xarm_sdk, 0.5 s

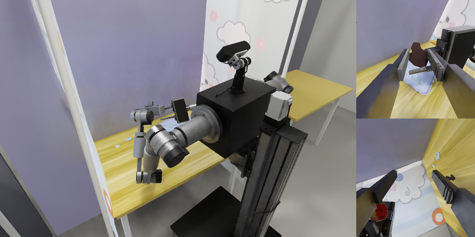R 517 25 172, 58 78 -23, -35 -2 -94, 55. L 488 67 257, 51 -77 -38, -76 -61 22, 27. Camera -445 691 940, 63 -53 -56, -65 -76 0
right.set_servo_cartesian([516.9, 24.5, 172.1, -104.1, 15.1, -40.0])
right.set_gripper_position(507)
left.set_servo_cartesian([487.7, 66.8, 256.8, 150.2, -64.0, -24.4])
left.set_gripper_position(254)

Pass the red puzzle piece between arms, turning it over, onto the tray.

right.set_servo_cartesian([497.5, 42.7, 240.7, -92.3, 35.7, -29.4])
right.set_gripper_position(506)
left.set_servo_cartesian([488.7, 67.2, 258.8, 150.2, -64.1, -24.3])
left.set_gripper_position(201)
